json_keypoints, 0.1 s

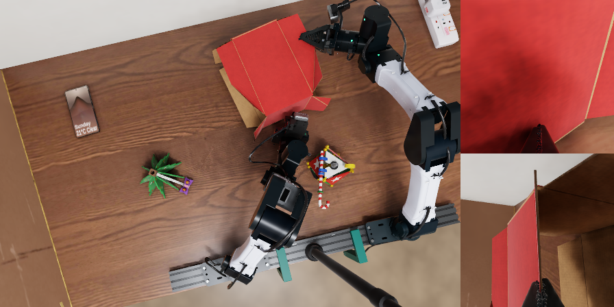R 593 -85 172, 46 86 -24, 13 -33 -94, 3. L 403 -27 37, 85 -40 -34, -42 -91 1, 0. Camera 209 220 1043, 12 -3 -99, -23 -97 0
{"right": {"points": [538.6, -187.5, 200.2, 592.0, -80.9, 182.3, 594.9, -88.3, 161.1]}, "left": {"points": [300.7, 20.8, 77.4, 398.6, -36.3, 36.8, 407.1, -18.2, 36.6]}}

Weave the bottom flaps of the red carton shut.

{"right": {"points": [544.0, -186.8, 203.5, 589.9, -77.2, 184.1, 592.5, -83.4, 165.3]}, "left": {"points": [305.6, 23.6, 77.5, 407.3, -27.0, 37.5, 414.6, -8.3, 37.5]}}
